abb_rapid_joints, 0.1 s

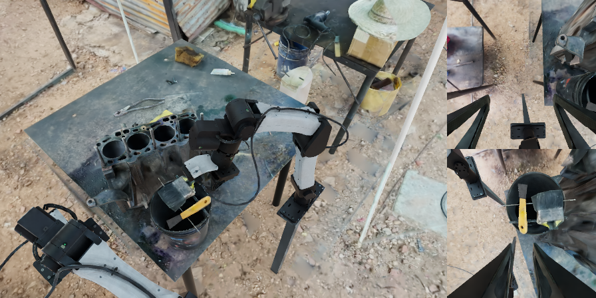R joints 58 98 120 -92 -3 -16, 172 -10 298, 13 31 -94, 96 -27 4, 34. L joints 12 78 99 -84 6 10, 281 352 308, 47 0 -88, 0 -100 1, 98. Camera -174 332 1052, 41 -47 -78, -75 -66 0
T_ROB_R: MoveAbsJ [58.4,98.4,120.2,-92.0,-3.1,-15.7], vmax, fine, tool0;
T_ROB_R: g_MoveTo 33.6;
T_ROB_L: MoveAbsJ [12.0,77.8,99.2,-83.7,6.0,10.4], vmax, fine, tool0;
T_ROB_L: g_MoveTo 98.2;

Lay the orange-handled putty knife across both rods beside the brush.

Stop;
